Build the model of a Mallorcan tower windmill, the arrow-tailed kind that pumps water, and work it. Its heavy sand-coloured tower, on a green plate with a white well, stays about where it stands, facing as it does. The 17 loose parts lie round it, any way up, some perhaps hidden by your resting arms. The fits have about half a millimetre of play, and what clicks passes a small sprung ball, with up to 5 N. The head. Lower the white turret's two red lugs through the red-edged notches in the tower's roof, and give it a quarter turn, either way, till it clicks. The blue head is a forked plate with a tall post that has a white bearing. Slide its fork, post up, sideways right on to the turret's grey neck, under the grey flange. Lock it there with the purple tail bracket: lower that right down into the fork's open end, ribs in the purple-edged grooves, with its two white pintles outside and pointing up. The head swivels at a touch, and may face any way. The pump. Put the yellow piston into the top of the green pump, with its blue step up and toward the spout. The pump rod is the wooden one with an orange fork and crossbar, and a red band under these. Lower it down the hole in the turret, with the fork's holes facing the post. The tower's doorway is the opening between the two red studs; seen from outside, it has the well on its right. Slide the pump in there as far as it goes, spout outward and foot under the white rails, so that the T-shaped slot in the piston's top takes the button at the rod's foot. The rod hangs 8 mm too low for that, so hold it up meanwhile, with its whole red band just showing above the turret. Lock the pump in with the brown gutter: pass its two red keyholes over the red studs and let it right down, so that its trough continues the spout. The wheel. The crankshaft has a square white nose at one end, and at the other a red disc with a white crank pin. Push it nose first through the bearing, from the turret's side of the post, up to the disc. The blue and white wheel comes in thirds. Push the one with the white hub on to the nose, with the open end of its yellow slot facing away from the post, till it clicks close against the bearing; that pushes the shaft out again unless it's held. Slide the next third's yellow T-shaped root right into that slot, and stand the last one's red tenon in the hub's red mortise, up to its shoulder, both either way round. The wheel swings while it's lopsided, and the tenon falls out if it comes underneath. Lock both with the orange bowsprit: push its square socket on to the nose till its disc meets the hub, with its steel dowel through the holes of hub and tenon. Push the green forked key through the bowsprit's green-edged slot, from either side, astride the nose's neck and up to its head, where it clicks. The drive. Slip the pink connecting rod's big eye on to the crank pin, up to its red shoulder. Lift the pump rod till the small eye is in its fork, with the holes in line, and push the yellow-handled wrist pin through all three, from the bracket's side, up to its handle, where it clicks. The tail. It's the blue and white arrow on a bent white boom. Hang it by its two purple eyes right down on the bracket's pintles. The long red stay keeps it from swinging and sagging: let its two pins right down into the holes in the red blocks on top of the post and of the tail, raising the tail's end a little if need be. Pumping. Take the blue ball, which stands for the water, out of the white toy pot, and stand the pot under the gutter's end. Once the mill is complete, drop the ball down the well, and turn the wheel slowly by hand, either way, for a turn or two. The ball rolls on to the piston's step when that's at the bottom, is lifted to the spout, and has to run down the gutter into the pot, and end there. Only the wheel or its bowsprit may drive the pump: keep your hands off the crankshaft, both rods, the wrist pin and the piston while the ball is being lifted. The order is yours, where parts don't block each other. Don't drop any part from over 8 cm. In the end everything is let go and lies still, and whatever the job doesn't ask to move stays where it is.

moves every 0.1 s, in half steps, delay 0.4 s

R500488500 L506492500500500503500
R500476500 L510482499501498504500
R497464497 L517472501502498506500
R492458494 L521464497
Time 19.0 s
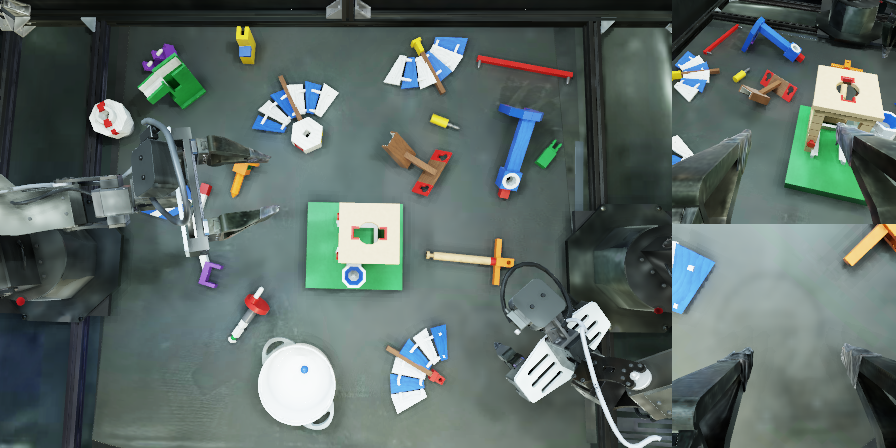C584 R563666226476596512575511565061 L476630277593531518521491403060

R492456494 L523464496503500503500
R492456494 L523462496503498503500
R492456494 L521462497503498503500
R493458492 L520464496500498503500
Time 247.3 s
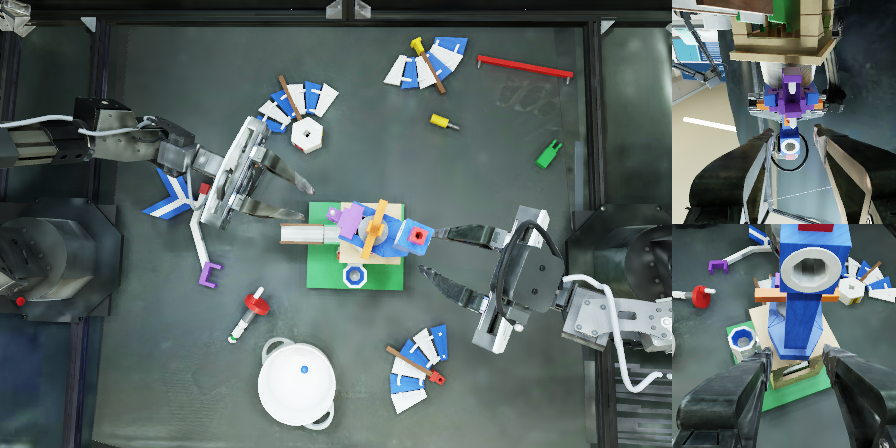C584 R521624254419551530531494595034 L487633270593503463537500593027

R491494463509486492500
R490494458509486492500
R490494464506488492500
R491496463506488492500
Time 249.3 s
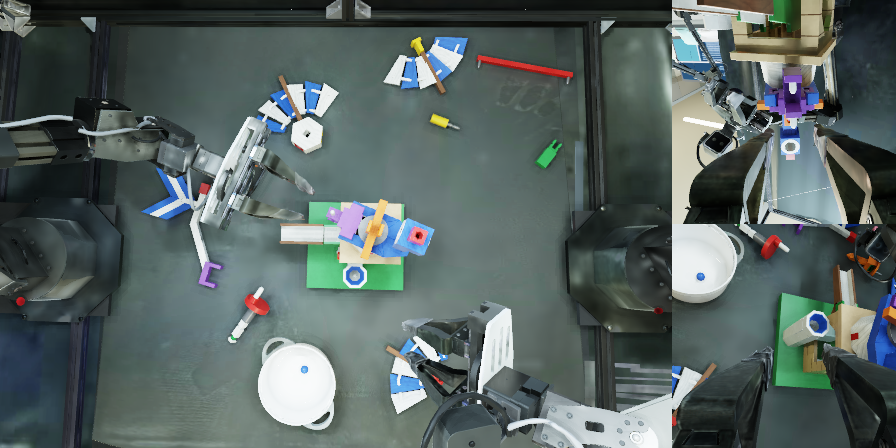C584 R516626228429567519490463592034 L487633269593503463538500593027

R476506478508486491500
R474506488506488492500
R472508495508490493500
R467508502506490495500
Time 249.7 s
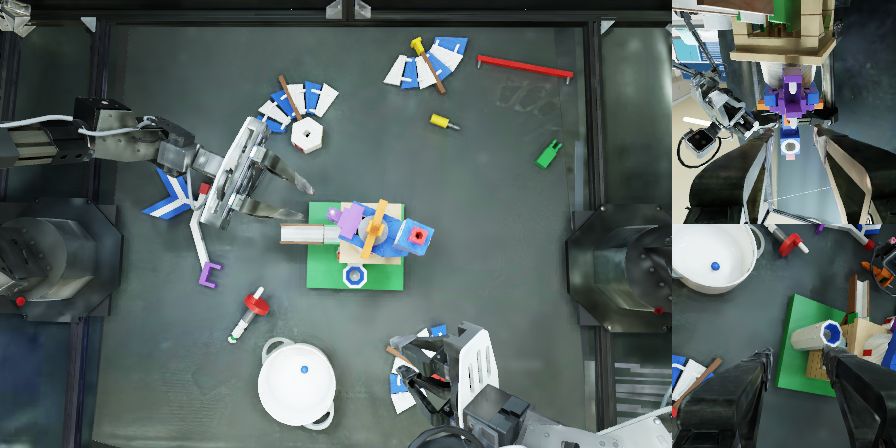C584 R513629223433572518478457588034 L487633269593503462538500593027

R467508502506490495500
R467508499506490495500
R473504500505492496500
R473502502503494497494
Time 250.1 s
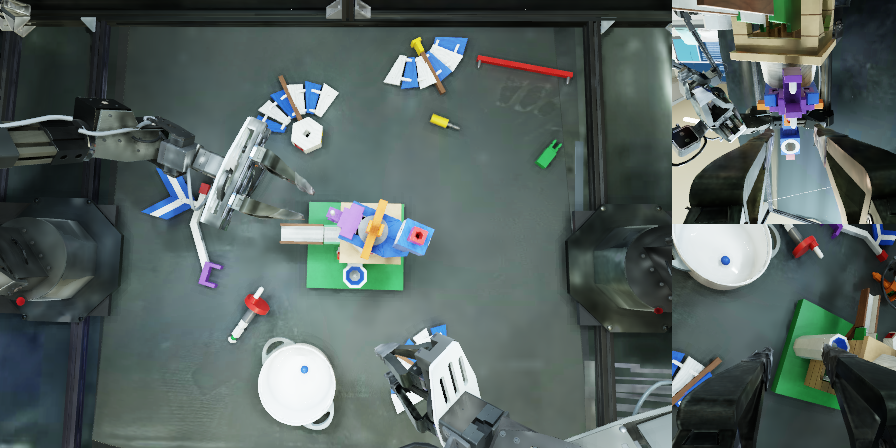C584 R509632222436575517469454583034 L487633269593503462538500593027

R471504504502494496494
R468506506503492497500
R468506509503492497500
R467504508503492497500
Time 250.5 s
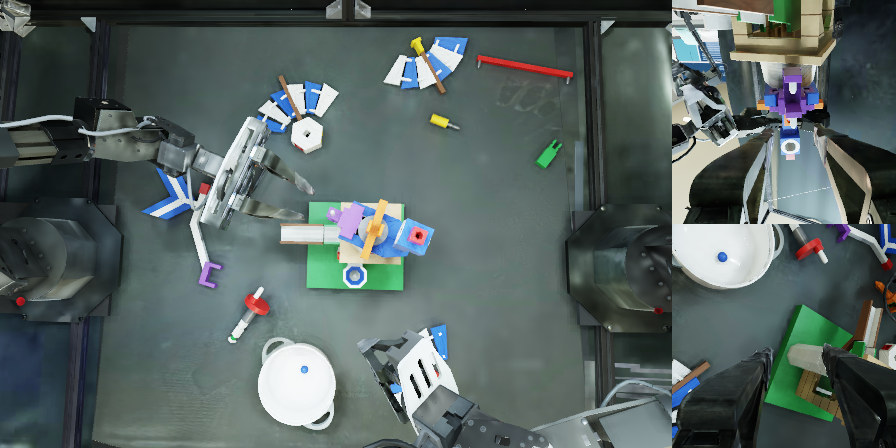C584 R504635222439577517461451578031 L487633269593503462538500593027

R467504508503494497500
R467504508503494497500
R476498503
R477498504502494499500
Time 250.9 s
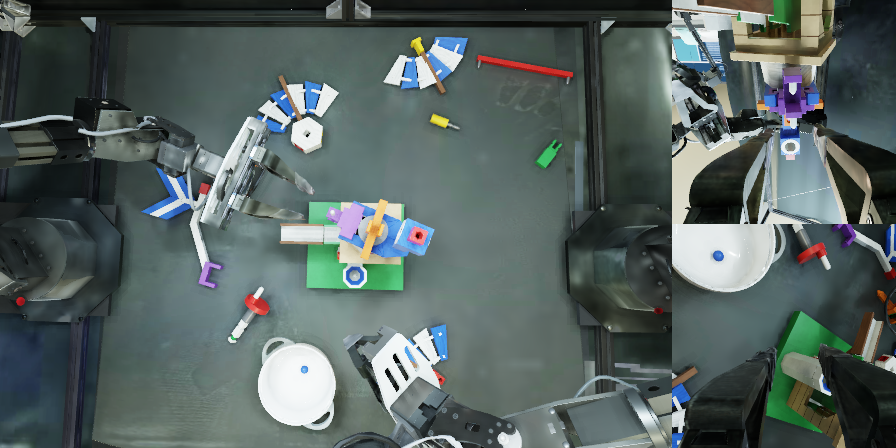C584 R500638224441579517456451575028 L487633269593503462538500593027

R473498505502492499500
R468502506503492497500
R467502510503494497500
R467502510503494497500
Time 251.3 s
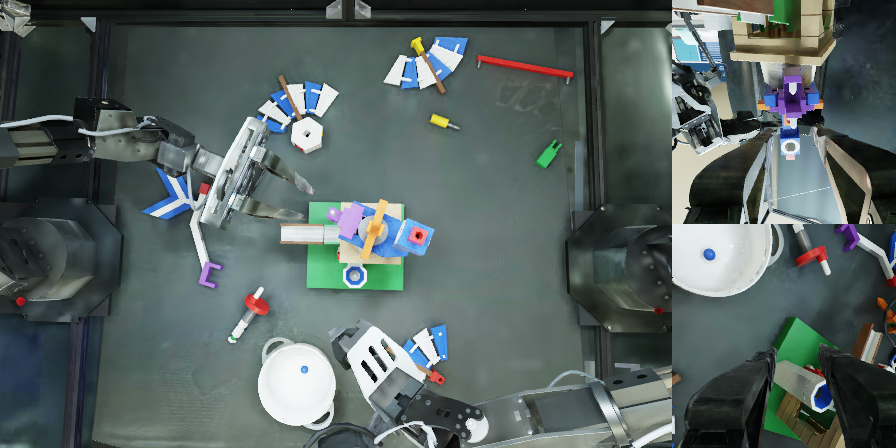C584 R496641226443581518451450571028 L487633269593503462538500593027

R469502511503494497500
R469502511503494497500
R473498508503494500500
R471498507503494500500
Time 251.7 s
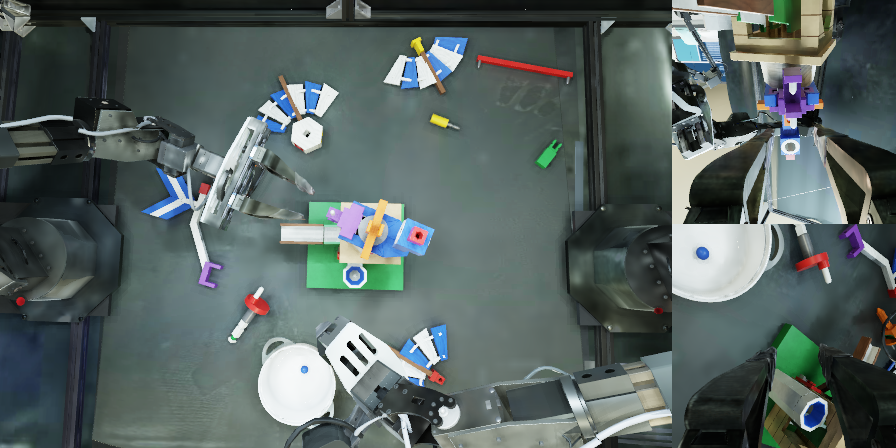C584 R492644227446582517445450567028 L487633269593503462538500593027

R470500508502494499500
R468500509502494499500
R469500511503494497500
R468500512504494499500
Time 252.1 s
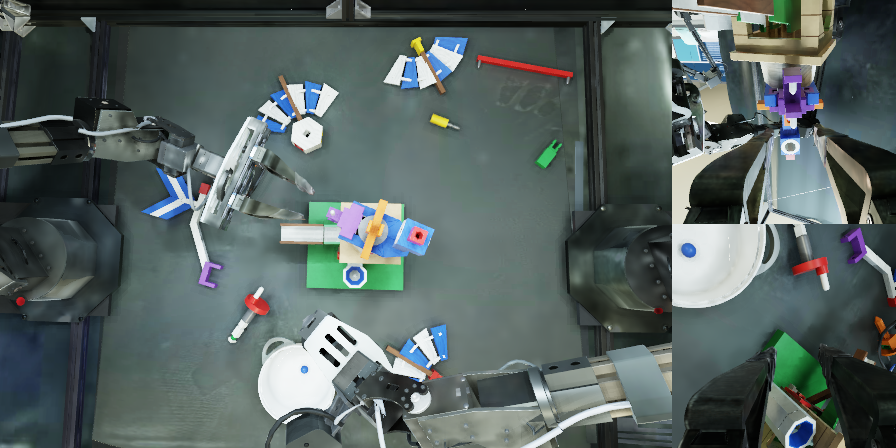C584 R487647229448583518440449562028 L487633269593503462538500593027

R468500509504494499500
R468498509504494499500
R471494507502494499500
R473492508502494499500
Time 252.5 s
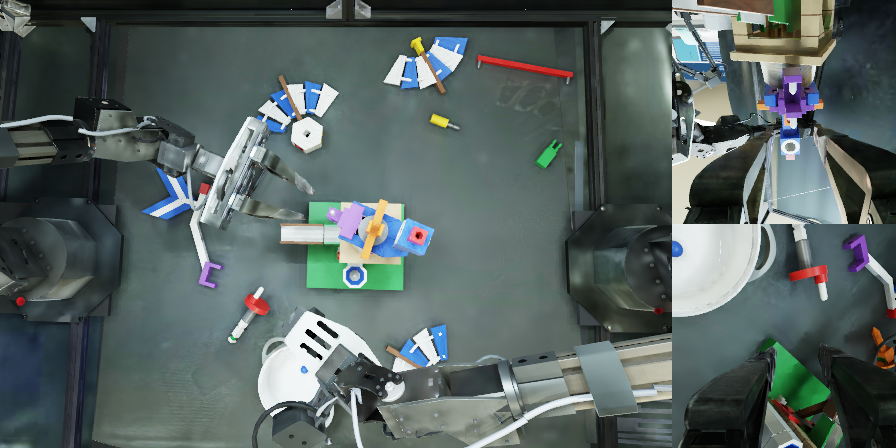C584 R482650231450585519435450557028 L487633269593503462538500593027

R475494508
R478494508501496502500
R480492507501496502500
R481492506501496502500
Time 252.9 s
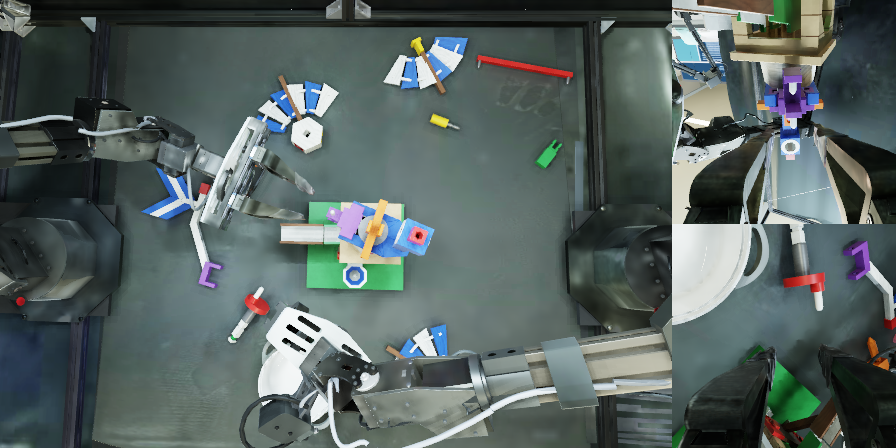C584 R479653233452586519431450553028 L487633269593503462538500593027

R481488503501496502500
R481488503
R483486504498498501500
R484486503498498501500
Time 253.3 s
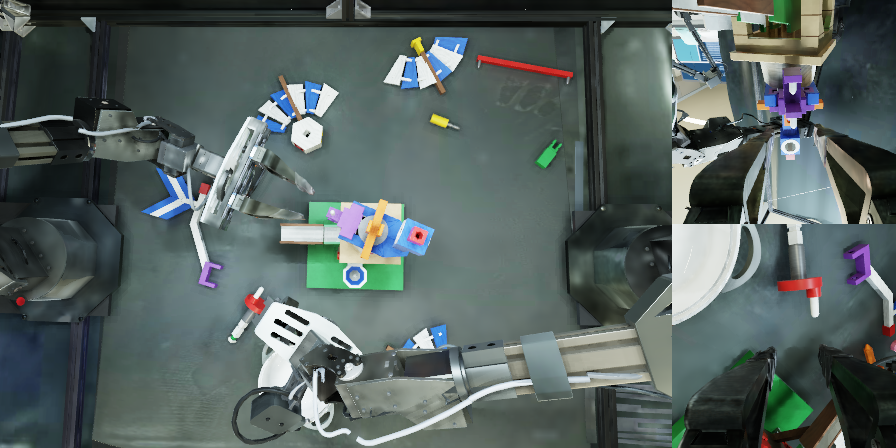C584 R476656235454587520428451549028 L487633269593503462538500593027

R487484503500498503500
R486486502
R486484502500498503500
R487482503
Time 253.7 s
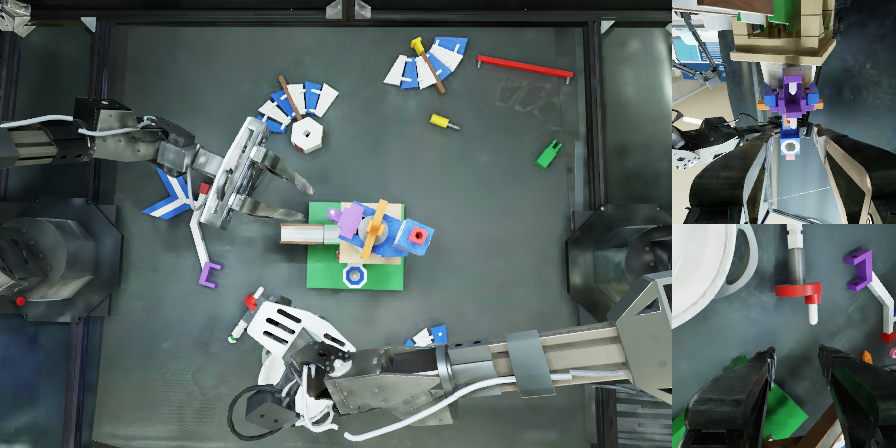C584 R474657235455587520427451547028 L487633269593503462538500593027

R487484503
R487484503500498503500
R487482501
R487484503
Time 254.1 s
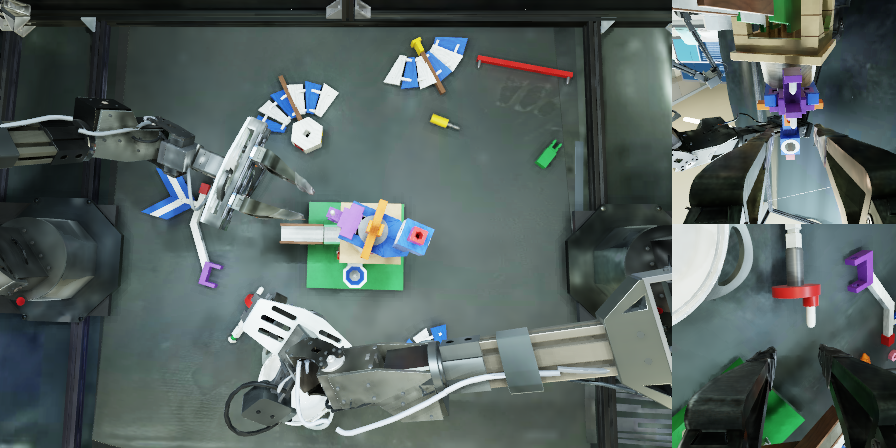C584 R473658236456587521425452546028 L487633269593503462538500593027

R487482503500498503500
R487484503
R487484503
R489482502
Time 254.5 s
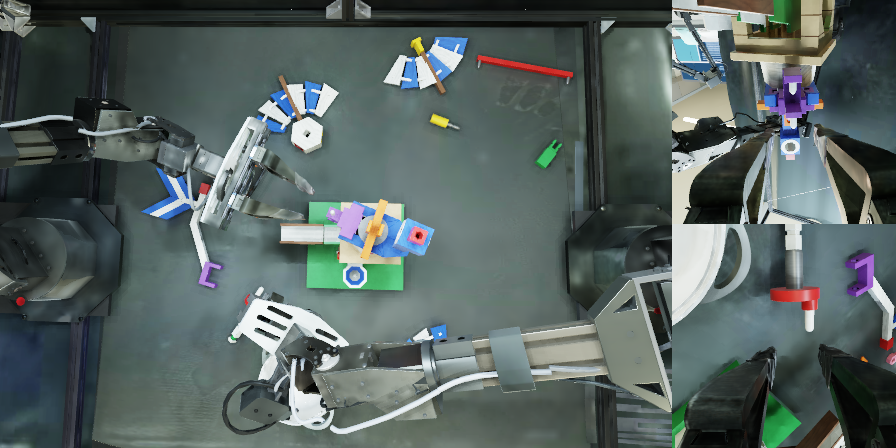C584 R471659236457588521424452544028 L487633269593503463538500593027

R492480499
R493478498
R493478498
R493478498
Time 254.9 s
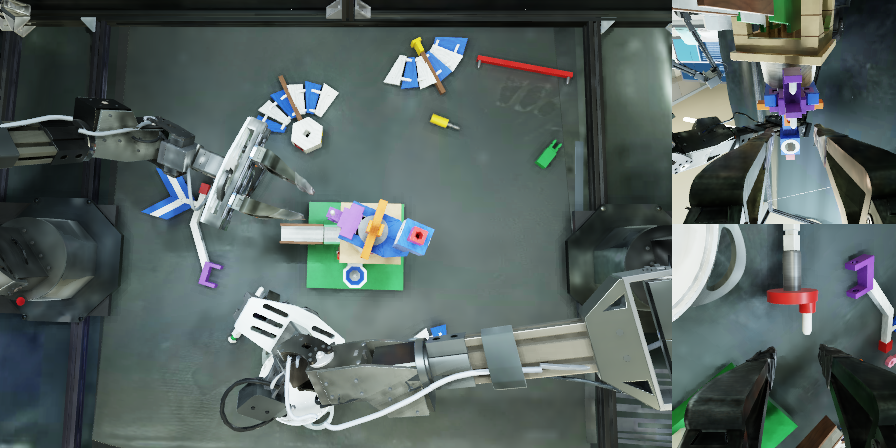C584 R470660237457588521423452543028 L487633269593503463538500593027

R494478500
R494480500
R496480501
R497482497
R497484500
R497486500
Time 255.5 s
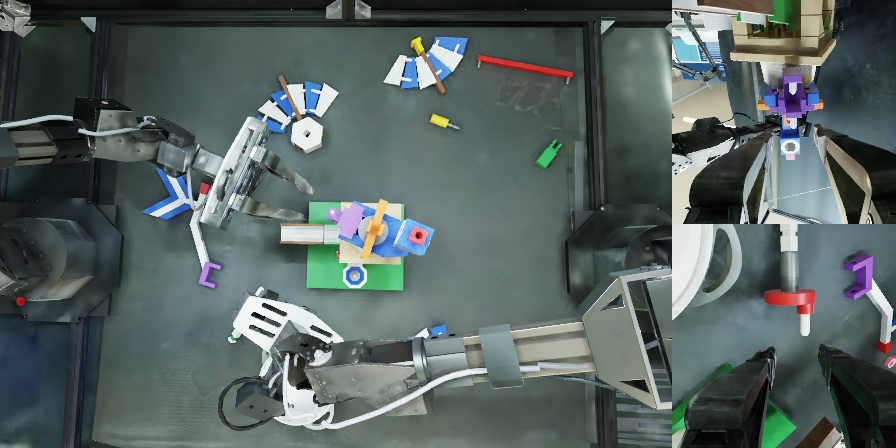C584 R470660237457588521424452544028 L487633269593503463538500593027

R498492501
R500496500
hold
hold
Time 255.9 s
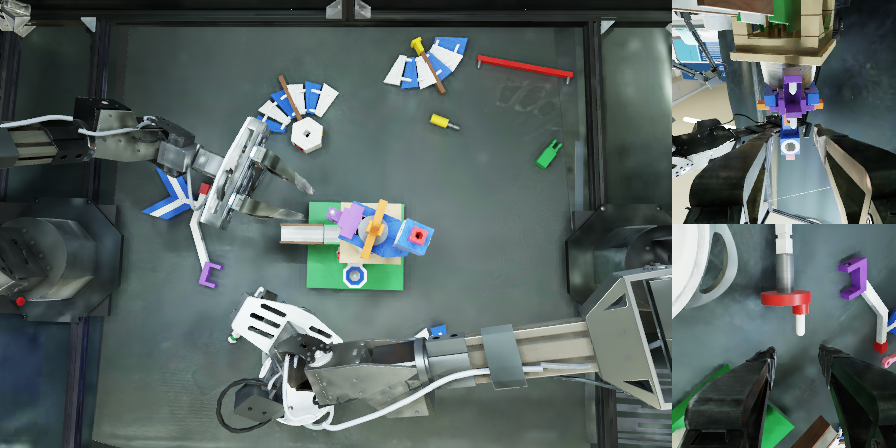C584 R470658237456587520424452544028 L487633269593503463538500593027

hold
R495508504
R490514506
R487522506
R488532508
R491540505
R492540507
